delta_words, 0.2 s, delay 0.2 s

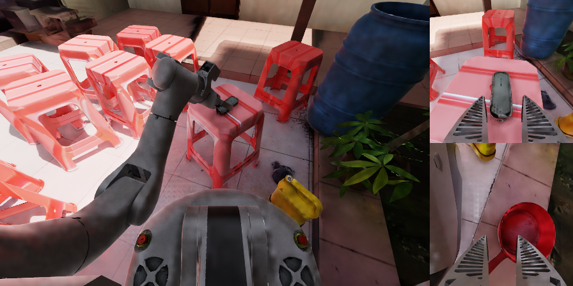R 412 697 -171, 24 94 25, 97 -23 -5, 60. L 36 455 589, 47 70 54, 76 -1 -65, 75. Base. Head 0 50. Camera 881, 0 77 64, 100 0 0

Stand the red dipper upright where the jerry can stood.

R left 1 down 4 away 2 cw 1 close 1 L left 35 up 54 near 33 tipaway 9 tipright 8 open 1 B500500499
